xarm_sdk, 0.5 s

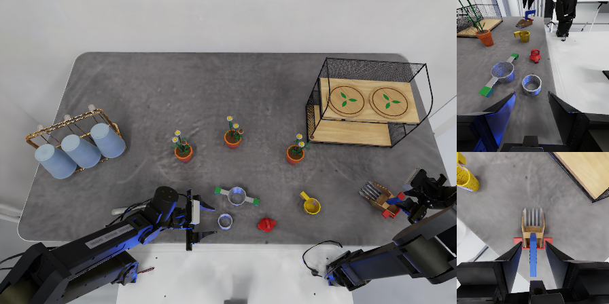R 203 -505 94, 22 22 -95, 69 -73 -1, 42. L 142 59 49, 5 -83 -56, -100 -5 -2, 63. Camera -7 2 887, 41 1 -91, 1 -100 -1
right.set_servo_cartesian([202.7, -504.5, 93.9, -179.5, -18.5, 43.3])
right.set_gripper_position(381)
left.set_servo_cartesian([142.2, 59.0, 48.8, -178.4, -56.1, -88.3])
left.set_gripper_position(572)

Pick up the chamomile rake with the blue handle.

right.set_servo_cartesian([206.5, -500.1, 67.1, -179.3, -18.5, 43.2])
right.set_gripper_position(380)
left.set_servo_cartesian([142.2, 59.0, 48.6, -178.4, -56.1, -88.3])
left.set_gripper_position(579)
